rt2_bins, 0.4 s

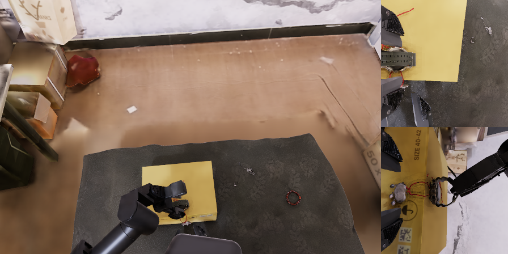R 283 33 88, 96 26 -10, 26 -97 -2, 58. L 363 49 172, 7 -49 -87, -99 -14 0, 48. Camera 50 28 1379, 48 -3 -88, -7 -100 0

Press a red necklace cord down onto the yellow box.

0 95 102 147 128 128 128 74 124 158 168 128 128 128 105
